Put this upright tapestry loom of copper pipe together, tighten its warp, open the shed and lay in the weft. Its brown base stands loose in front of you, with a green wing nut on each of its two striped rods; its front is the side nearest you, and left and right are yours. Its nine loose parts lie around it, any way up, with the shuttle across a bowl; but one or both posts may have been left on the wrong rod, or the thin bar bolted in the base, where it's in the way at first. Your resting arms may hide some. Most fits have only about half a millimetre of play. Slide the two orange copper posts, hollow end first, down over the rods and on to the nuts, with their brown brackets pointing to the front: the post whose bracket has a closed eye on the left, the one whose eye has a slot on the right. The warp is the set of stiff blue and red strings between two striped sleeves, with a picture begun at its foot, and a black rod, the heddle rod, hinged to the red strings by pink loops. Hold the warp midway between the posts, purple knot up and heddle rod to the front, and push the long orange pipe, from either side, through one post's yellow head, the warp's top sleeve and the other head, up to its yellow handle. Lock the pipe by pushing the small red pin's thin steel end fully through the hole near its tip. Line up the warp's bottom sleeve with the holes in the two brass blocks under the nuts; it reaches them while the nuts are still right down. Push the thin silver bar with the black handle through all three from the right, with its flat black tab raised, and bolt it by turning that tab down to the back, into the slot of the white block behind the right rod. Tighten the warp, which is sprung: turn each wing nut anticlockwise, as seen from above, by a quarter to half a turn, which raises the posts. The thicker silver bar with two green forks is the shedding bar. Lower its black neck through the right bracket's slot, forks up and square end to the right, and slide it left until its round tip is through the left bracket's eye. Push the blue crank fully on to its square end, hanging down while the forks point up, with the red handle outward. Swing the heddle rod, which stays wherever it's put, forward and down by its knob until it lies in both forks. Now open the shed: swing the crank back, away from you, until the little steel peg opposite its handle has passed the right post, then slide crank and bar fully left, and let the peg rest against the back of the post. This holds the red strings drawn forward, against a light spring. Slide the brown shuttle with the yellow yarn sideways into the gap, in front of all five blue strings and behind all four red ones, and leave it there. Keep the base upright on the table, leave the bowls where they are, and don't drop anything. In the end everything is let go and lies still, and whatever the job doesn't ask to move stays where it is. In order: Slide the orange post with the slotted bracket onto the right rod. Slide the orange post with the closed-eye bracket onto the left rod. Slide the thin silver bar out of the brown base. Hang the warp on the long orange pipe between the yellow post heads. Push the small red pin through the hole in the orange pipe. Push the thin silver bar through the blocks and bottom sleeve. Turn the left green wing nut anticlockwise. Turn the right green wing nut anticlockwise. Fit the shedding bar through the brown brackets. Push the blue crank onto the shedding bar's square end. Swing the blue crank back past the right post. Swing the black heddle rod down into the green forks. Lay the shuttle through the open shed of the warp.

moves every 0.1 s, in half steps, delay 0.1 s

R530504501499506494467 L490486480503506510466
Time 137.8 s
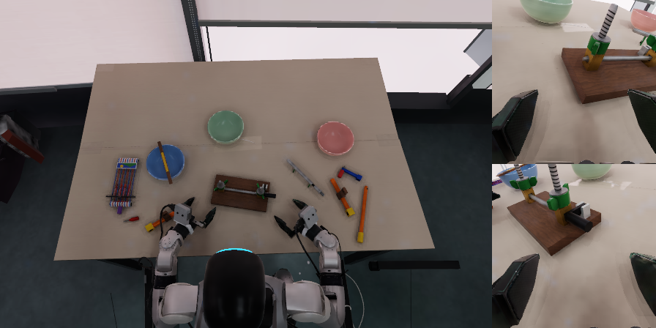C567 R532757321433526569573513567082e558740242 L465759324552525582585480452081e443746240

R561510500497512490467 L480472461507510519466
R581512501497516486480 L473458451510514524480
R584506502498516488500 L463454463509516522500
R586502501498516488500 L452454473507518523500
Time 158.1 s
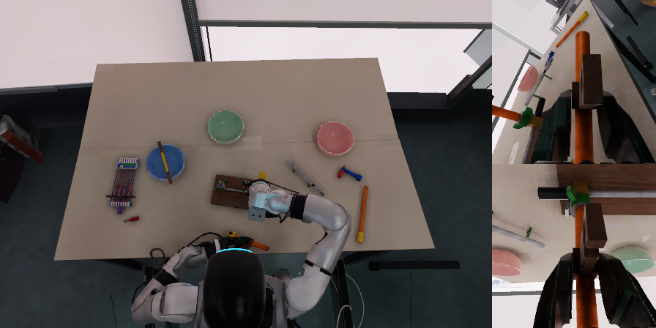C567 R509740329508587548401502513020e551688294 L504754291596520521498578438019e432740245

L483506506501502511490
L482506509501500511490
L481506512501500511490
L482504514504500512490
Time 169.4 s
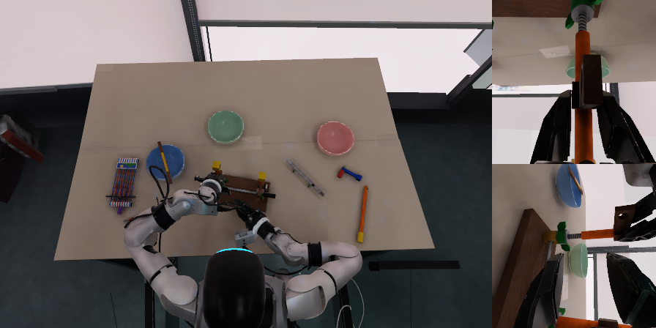C567 R490739314428522566494404526036e566723275 L480732338512572569402499519019e433706286

L500518500
L500516500
L500516500
L500518500
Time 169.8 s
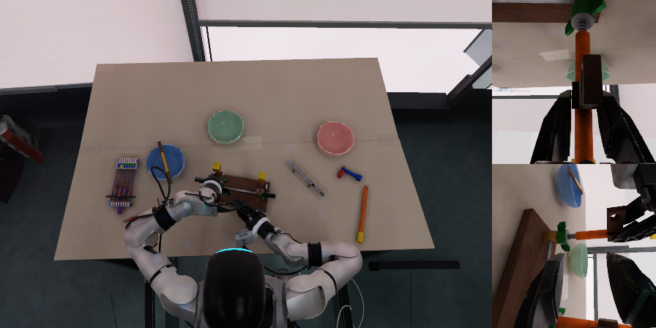C567 R490739314428522566494404526036e566723275 L480734338512572569402499519019e433708286

L500518500
L500516500
L500518500
L500516500
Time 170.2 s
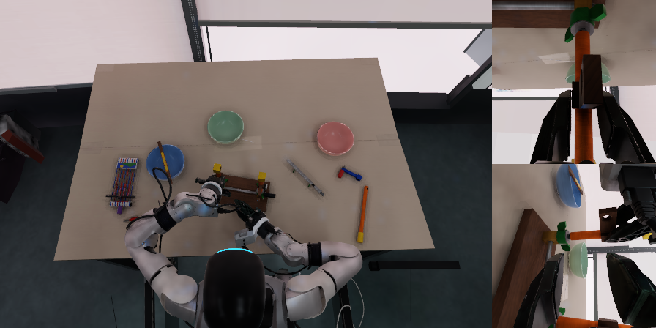C567 R490739314428522566494404526036e566723275 L480737338512572568402499519019e433709286

L500510500
L500504500
L500504500
L500504500
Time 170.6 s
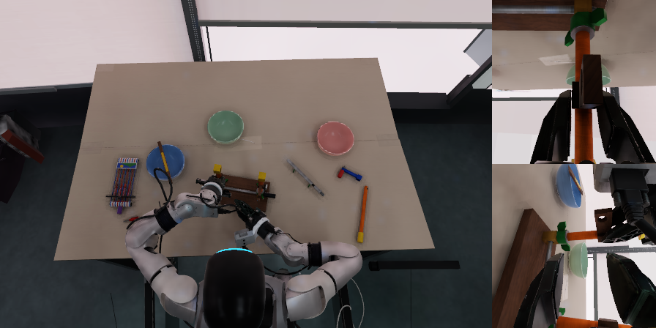C567 R490739314428522566494404526036e566723275 L480738338512572569402498519019e433710286

L500504500
hold
L500504500
hold
R514526502490504503500 L500502500
R531552504480508506500 L500500500
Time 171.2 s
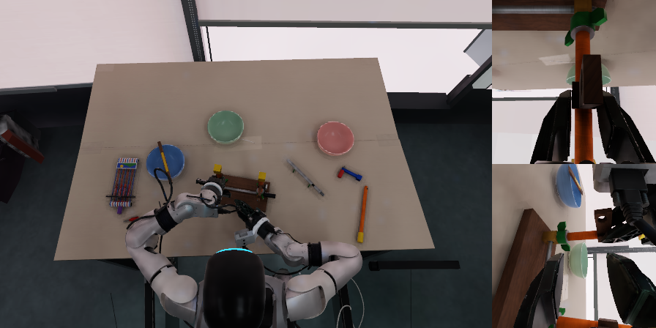C567 R490740314428522566495404527036e566723275 L480738338512571569402498519020e433710286

R528544506484508504500
R531536511485508506500 L500502500500500500518
R536536513480510506500 L500500500500500500518
R549536517473514505500 L500500500500500500512
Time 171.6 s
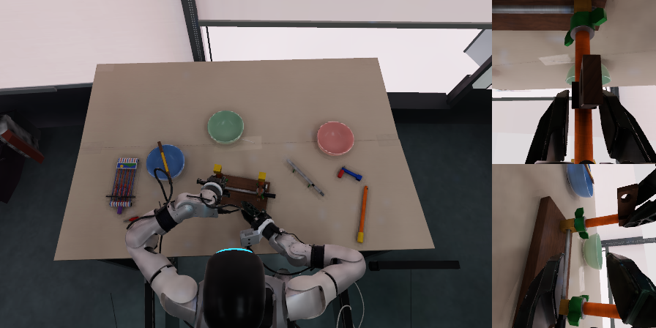C567 R495747315431528567498407537036e568722272 L480738338512571569402498519029e433710286

R554522522472514503500
R557508523474516502500
R558502522473516500500
R556500521471516501500
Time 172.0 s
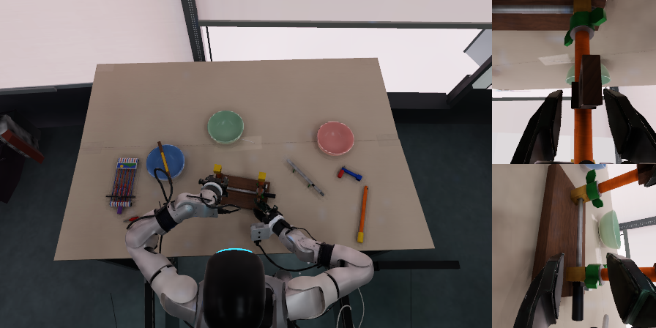C567 R505751319437538568503414551036e572718269 L480738338512571569402498519036e433710286

R554500517472514503500
R549510522472514503500
R547518525471514501500
R539528532470512499500
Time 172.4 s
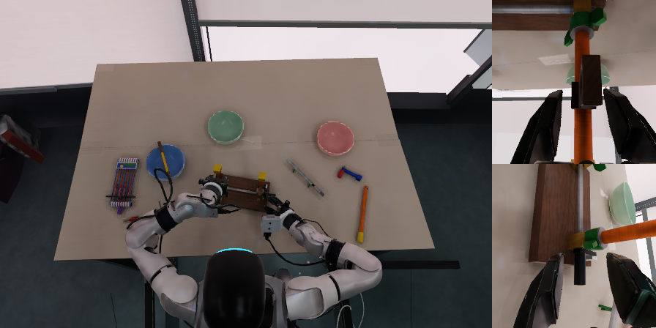C567 R514752323443549565507424564036e574713268 L480738338512571569402498519036e433710286

R536528535470512499500
R532530535470510499500
R526526529471510501500
R520516521480508501500
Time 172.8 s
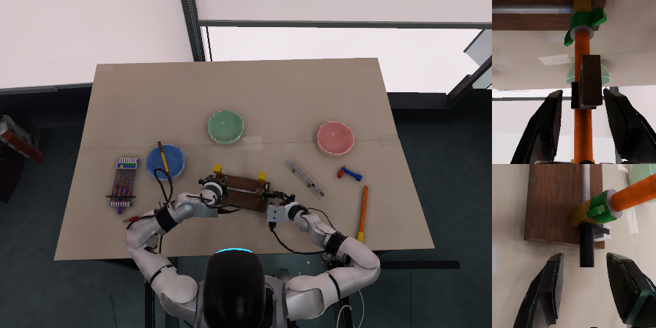C567 R519758328446561558510436577036e573713270 L480738338512571569402498519036e433710286

R516508514477506503500
R515502508471504504500
R512490505463502508500
R509482500464502509500
